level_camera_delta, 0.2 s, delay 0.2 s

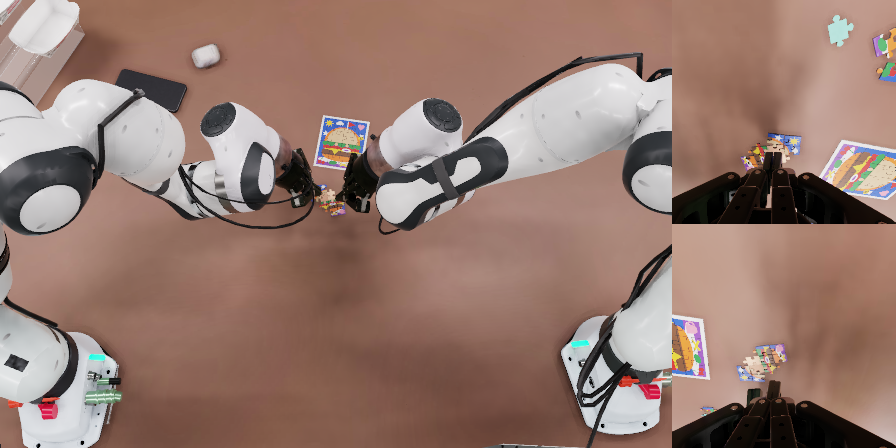R 14 1225 508, -42 91 -3, 6 -1 -100, 0. L -43 1262 537, 42 91 2, -7 0 100, 0. Camera 1302, 0 94 34, 100 0 0

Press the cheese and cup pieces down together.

R500500500500500500501 L503512502500500499501
